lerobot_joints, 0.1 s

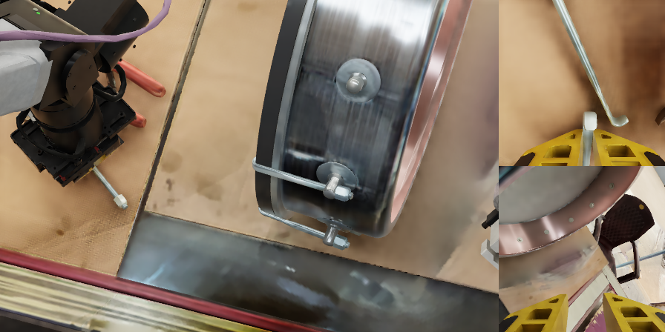R joints 11 37 58 -51 -3 -48, 219 -259 311, 84 22 -50, 53 -59 62, 25. L joints -26 115 75 -50 0 -76, 319 148 19, -1 0 -100, 75 -66 0, 6. Camera -60 -81 1035, 36 6 -93, 11 -99 -2
{"right_j1.pos": 11.0, "right_j2.pos": 37.1, "right_j3.pos": 57.9, "right_j4.pos": -50.9, "right_j5.pos": -3.3, "right_j6.pos": -47.6, "right_grip.pos": 26, "left_j1.pos": -26.4, "left_j2.pos": 115.0, "left_j3.pos": 75.3, "left_j4.pos": -50.4, "left_j5.pos": 0.4, "left_j6.pos": -75.5, "left_grip.pos": 7}

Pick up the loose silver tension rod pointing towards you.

{"right_j1.pos": 19.0, "right_j2.pos": 34.0, "right_j3.pos": 53.9, "right_j4.pos": -43.6, "right_j5.pos": -1.9, "right_j6.pos": -53.8, "right_grip.pos": 25, "left_j1.pos": -26.5, "left_j2.pos": 114.6, "left_j3.pos": 75.3, "left_j4.pos": -51.3, "left_j5.pos": 0.0, "left_j6.pos": -75.6, "left_grip.pos": 0}
